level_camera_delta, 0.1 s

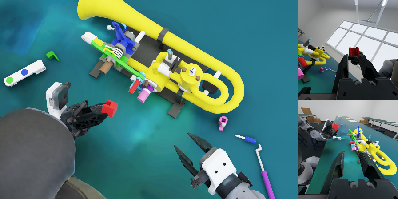R 70 748 193, -64 17 75, 75 -6 65, 33. L -90 736 259, 86 -51 7, -29 -59 -75, 23. Camera 949, 0 93 36, 100 0 0

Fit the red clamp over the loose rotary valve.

R500500500500500500499 L499500495496501499483
